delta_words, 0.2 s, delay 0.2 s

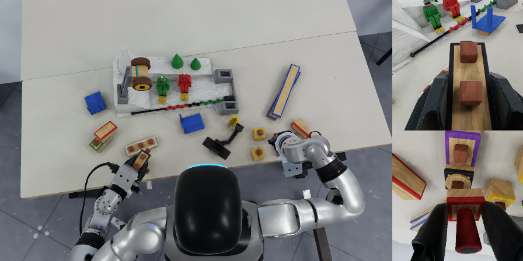R 246 946 281, 5 90 43, -96 15 -21, 30. L -160 938 210, 45 34 83, 83 18 -53, 31. Camera 1013, 0 95 31, 100 0 0

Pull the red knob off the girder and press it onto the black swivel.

R right 5 down 6 tipaway 1 cw 2 tipright 1 close 13 L right 0 tipaway 0 close 14
